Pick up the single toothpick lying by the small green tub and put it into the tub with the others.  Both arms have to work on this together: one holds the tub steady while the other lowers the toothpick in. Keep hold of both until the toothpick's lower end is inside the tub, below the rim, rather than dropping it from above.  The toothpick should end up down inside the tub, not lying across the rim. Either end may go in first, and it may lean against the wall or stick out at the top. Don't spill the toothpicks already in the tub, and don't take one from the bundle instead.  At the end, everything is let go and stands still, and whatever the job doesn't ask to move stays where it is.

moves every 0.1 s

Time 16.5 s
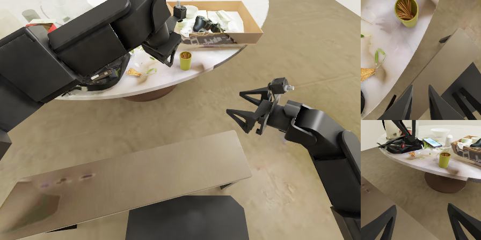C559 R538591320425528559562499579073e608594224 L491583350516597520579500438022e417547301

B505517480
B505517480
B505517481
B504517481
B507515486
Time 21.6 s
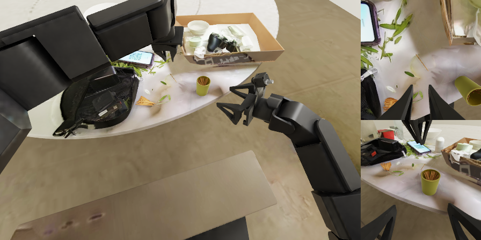C559 R533597330425528559562499579074e603597234 L492591364505599513600496493022e432540310

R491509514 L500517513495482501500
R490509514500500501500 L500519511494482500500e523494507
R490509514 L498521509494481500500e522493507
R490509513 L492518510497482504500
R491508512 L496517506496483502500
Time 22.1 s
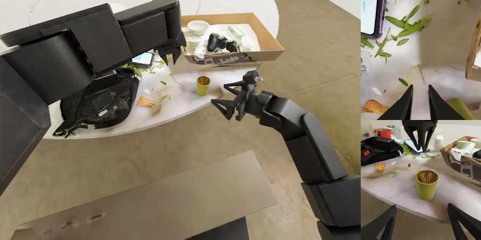C559 R531600336425528560562499579074e599598239 L492599368501600507597497524022e443539313

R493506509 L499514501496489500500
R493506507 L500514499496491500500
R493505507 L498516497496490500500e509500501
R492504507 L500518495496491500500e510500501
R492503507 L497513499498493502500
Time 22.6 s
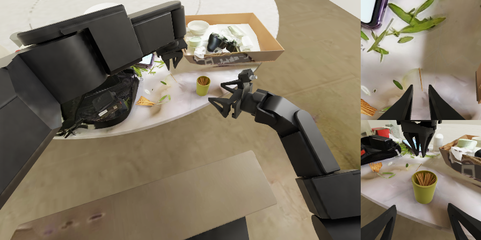C559 R529602339425528560562499579074e598598241 L492604368501600502592499539022e449539313

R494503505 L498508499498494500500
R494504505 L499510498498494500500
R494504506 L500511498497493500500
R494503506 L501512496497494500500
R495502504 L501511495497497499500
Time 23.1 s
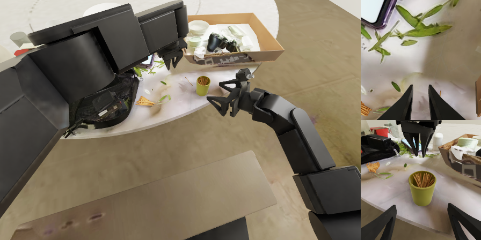C559 R528603341425528560562499579074e597598243 L492605370499600502588500548022e452539314

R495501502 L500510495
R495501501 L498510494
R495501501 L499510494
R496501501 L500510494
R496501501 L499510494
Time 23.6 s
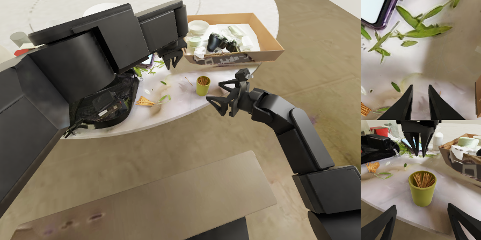C559 R528603341425528560562499579074e597598243 L492605370500600502588500548022e452539314

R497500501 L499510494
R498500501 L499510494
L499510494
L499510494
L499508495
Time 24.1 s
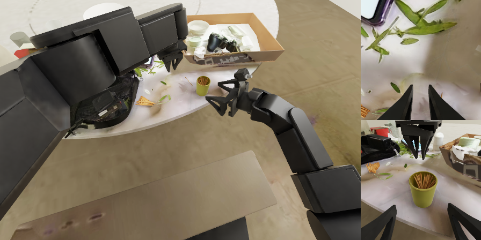C559 R527603341425528559562499579074e596598244 L492607369500600500588500548022e452540313

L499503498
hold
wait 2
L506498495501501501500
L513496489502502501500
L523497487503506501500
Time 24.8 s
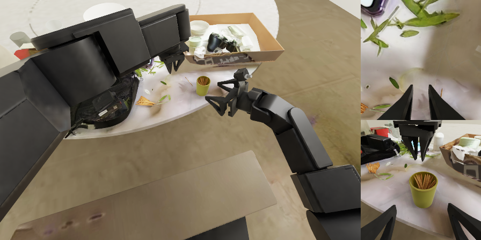C559 R527603341424528559562499579074e596598244 L494606366500600500587500549022e452541313

L525500489503507501500
L523501491503506502500
L522501492503505502500
L517500493502505501500
L513501495501504501500
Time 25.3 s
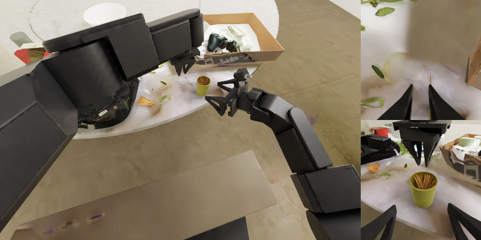C559 R527603341424528559562499579074e596598244 L502606363499600504590500544022e456542313

L511502497502503501500
L512502498502503501500
L512503497501503501500
L511502498
L508502499
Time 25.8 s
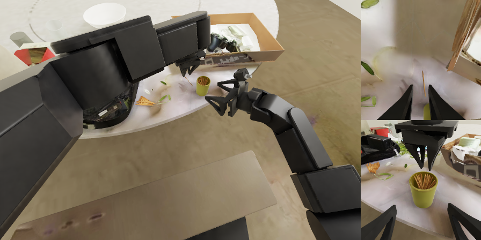C559 R527603341424528559562499579074e596598244 L506606362498600505591499541022e458543313

L504502500
L501502500
hold
hold
hold
hold
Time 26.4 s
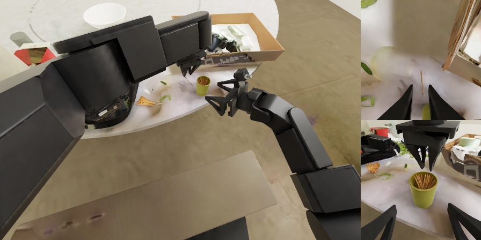C559 R527603341424528559562499579074e596598244 L507607363498600506591500541022e459543313

L501502499
hold
hold
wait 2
R497500503 L501502500
R494501505 L501505500
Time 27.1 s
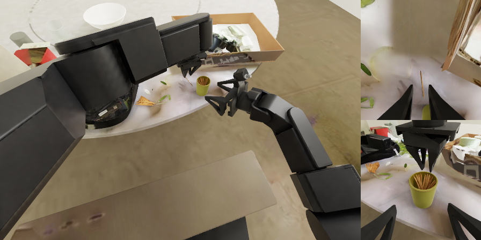C559 R527604341425528559562499579074e596598244 L507608363497600506592500540022e460544313

R489501509 L502509499
R487502510499501501500 L502510499
R491501508 L501507499
R493502506 L501505501
R495503506 L500504502
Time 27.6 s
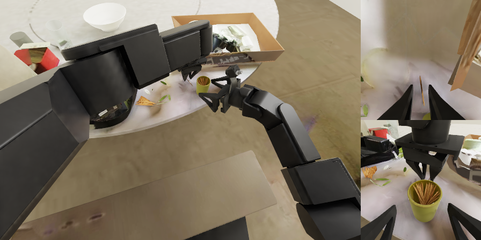C559 R522604345425528560562500579074e592599248 L507612362496600506592501540022e461546312

R494502507 L501505500
R493500506 L501504499
R496501504 L501503500
R496502504 L501505499
R496502504 L500507499
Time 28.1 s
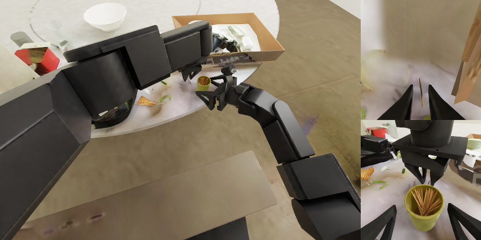C559 R519605347425528560562500578074e590599251 L507612363497600507592500540022e462546312

R495500504 L500508498
R497500503 L499508498
L499508498
L499507498
L498507497
L498507497
L498507497
L498507497
L498507498
R500500500500500500495 L498507497499500500495
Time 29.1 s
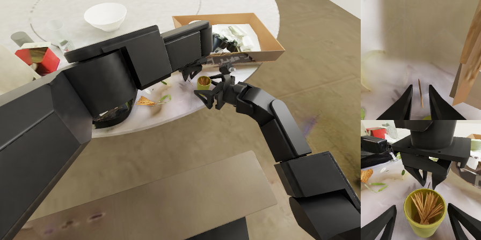C559 R518605348425528560562500578073e589599252 L508612363497600507591500540022e462547312

R500500500500500500495 L498507497499500500495
R500500500500500500492 L499507498499500500492
R500500500500500500492 L499507497498500500492
R500500500500500500492 L499507497498500500492
R500500500500500500492 L498506496498500499495
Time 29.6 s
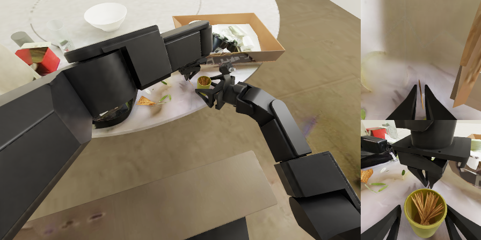C559 R518605348425528560562500578059e589599252 L508612363497600507592500540010e462547312

R500500500500500500492 L498506496499499500495
R500500500500500500492 L498505496499499500495
R500500500500500500492 L499506496
R500500500500500500492 L498505496
R500500500500500500492 L498506496
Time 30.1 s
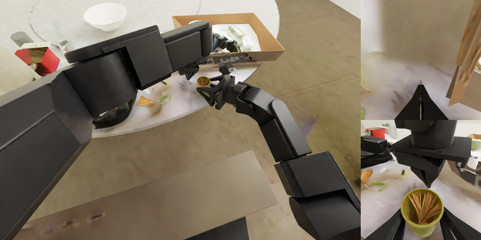C559 R518605348425528560562500578045e589599252 L508612363497600508592500540000e462547312

R500500500500500500492 L498505496
R500500500500500500495 L498505496
R500500500500500500495 L498505496
R500500500500500500506 L498495496
L498484496
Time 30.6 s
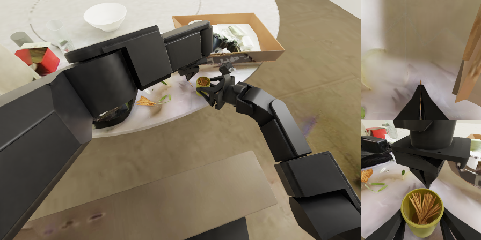C559 R518605348425528560562500578045e589599252 L508612362497600505591501541000e462546312

L499475500
L497469506
L493468510
L492475508
L493481506
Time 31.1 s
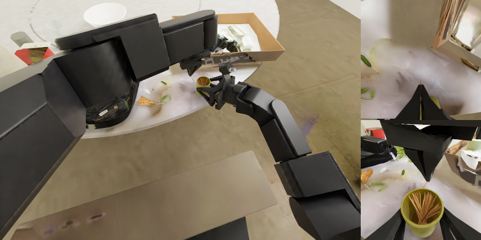C559 R518605348425528560562500578045e589599252 L509604361497600505592501540000e461541313

L494482506
L494481506
L494482506
L494483506
L493483506
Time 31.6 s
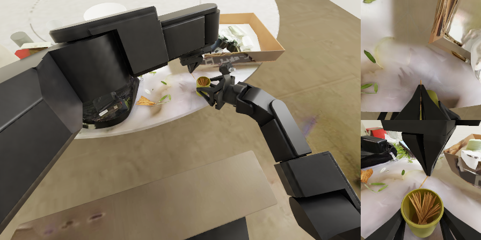C559 R518605348425528560562500578045e589599252 L510601361497600505592501540000e460539314

L493485506e493483504
L493488506e493485503
L491488509503500501500
L492490507
L492491507
L493491507
L493491507
L493491506
L493491506
L493491507
L493491506
L493491506
L493491506
L493491507
L493491506
L493491506
L493491506
L493491507
L493491507
L493491506
L493491506
L493491507
L493491507
L493491506
L493491506
L493491506
L493488506505502499500
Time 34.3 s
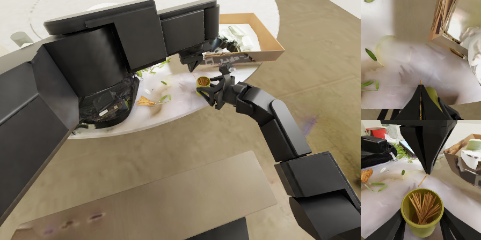C559 R518605348425528560562500578045e589599252 L509599360498600505592500539000e459536314

L492485506508506499500
L493482504511510498500
L496480502514513496500
L498481498514514495500
L498485495513514496500
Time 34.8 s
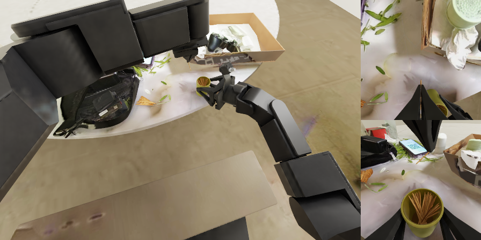C559 R518605348425528560562500578045e589599252 L507591363503596527597491520000e447536314

L498490493512515496500
L499489493512515496500
L498487493512513496500
L500487492512513496500
L504490489512514496500
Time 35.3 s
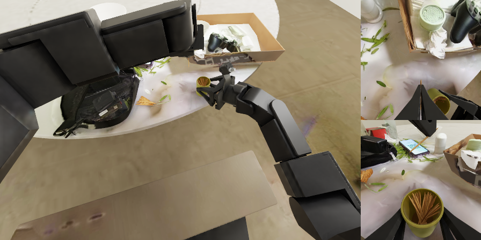C559 R518605348425528560562500578045e589599252 L508584362517587547598484492000e435540310

L505492488513514497500
L506496488512514497500
L507498487512514497500
L507500488512513497500e483518487
L507502487511513497500e484518487
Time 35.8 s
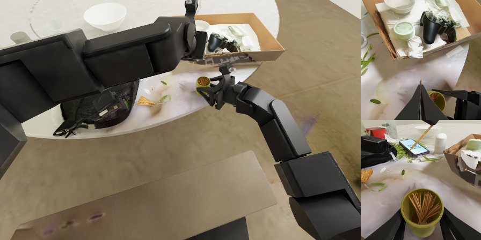C559 R518605348425528560562500578045e589599252 L513581359533573560593486466000e428545307

L508505486511513496500
L506501490513512497500
L504504490512512498500
L505507490510512498500
L500508492505507499500
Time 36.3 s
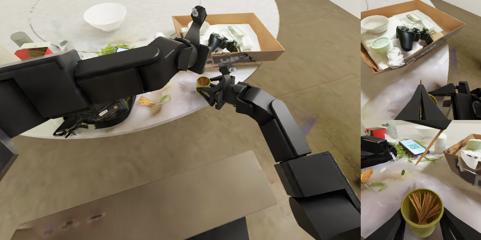C559 R518605348425528560562500578045e589599252 L519581354553555564581491442000e422550302

L498507495505505500500
L501503495507506499500
L501507494506506499500
L499508495504505500500
L498508497504505500500
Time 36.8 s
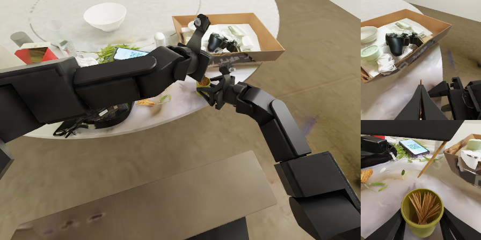C559 R518605348425528560562500578045e589599252 L523581351562546563572497431000e420552301

L498506499506505500500
L494509501
L492509502
L493506502
L493505502
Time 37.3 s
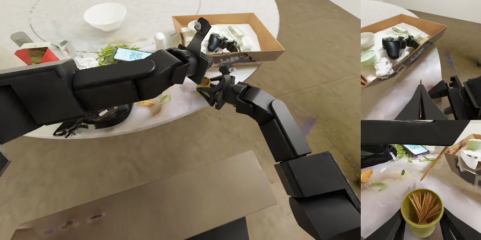C559 R518605348425528560562500578045e589599252 L523582351565543563570500428000e419552300

L494505501
L496504501
L496504501
L496503501
L496503501
L496503501
L496503501
L496503501
L497503501
L498502501
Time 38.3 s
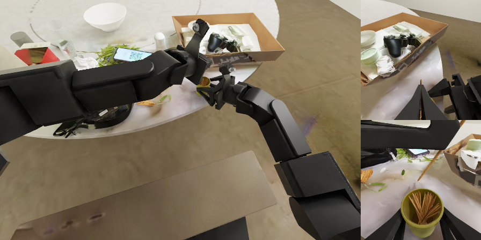C559 R518605348425528560562500578045e589599252 L522583351564544563570500429000e419552300

hold
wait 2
L500504500
L500507499
L501513498
L502516497499500501500
